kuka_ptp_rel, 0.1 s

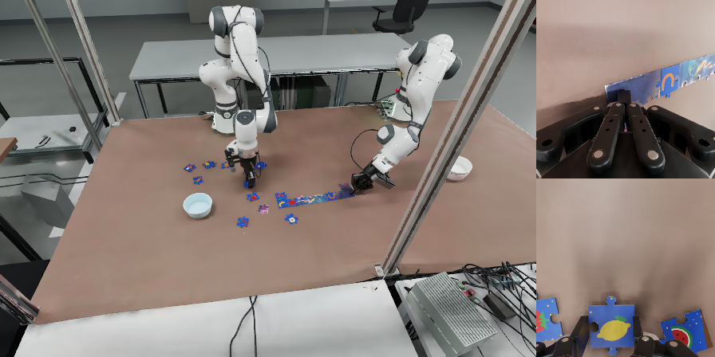R joints 31 21 -19 -140 21 158 74, 475 -445 18, -1 0 -100, -98 -18 1, 45. L joints -20 56 -22 -87 -29 157 -6, 588 7 16, 1 -57 -82, 1 -82 57, 0. Camera 1492 -486 987, -73 9 -68, 12 99 0

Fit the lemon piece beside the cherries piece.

R: PTP_REL {A1 -1.24, A2 -0.04, A3 1.09, A4 0.06, A5 -1.01, A6 0.08, A7 -8.68}
R: GRIP(4.4)
L: GRIP(0.0)
